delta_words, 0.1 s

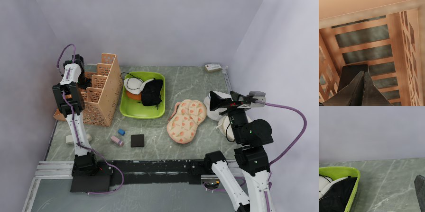R 264 527 384, -15 -20 97, 96 20 19, 90. L -427 907 656, -25 96 11, 32 -2 95, 0. Camera 957, 3 85 52, 100 -4 0

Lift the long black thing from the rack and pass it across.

R right 0 tipaway 0 open 1 L right 13 down 2 away 10 tipaway 2 tipright 1
